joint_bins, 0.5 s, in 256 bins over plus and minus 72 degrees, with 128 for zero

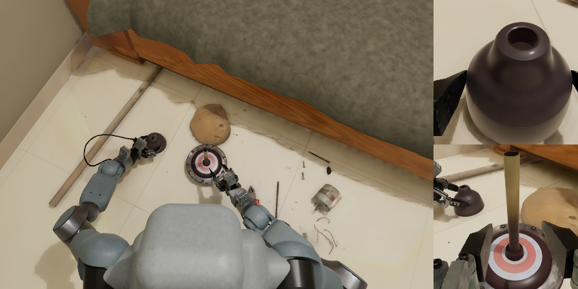R joints -75 51 -14 104 21 2 11, 386 -28 210, 77 53 -36, 57 -82 0, 49. L joints 44 -54 15 -43 -36 -13 26, 557 280 40, 68 -46 -57, -56 -83 0, 91. Camera 33 -37 1484, 33 0 -94, 2 -100 0

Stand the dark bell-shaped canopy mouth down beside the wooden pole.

131 130 127 126 128 127 127 92 130 131 127 121 127 132 126 255
